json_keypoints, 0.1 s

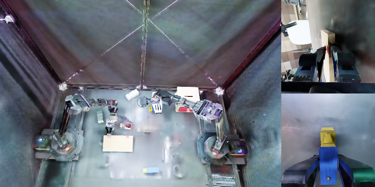R 267 -104 34, 1 1 -100, 100 10 1, 23. L 59 206 36, -89 7 -45, 45 -3 -89, 8. Camera -226 22 1221, 45 -1 -89, 2 -100 2
{"right": {"points": [265.7, -104.6, 153.7, 245.9, -105.9, 33.4, 288.6, -101.7, 34.0]}, "left": {"points": [166.2, 197.9, 89.4, 65.2, 205.3, 23.5, 53.0, 206.3, 48.1]}}

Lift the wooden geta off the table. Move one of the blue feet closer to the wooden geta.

{"right": {"points": [265.7, -104.6, 153.7, 254.4, -105.1, 33.5, 280.1, -102.5, 33.9]}, "left": {"points": [166.6, 197.6, 87.8, 63.6, 205.7, 25.9, 54.8, 206.2, 43.9]}}
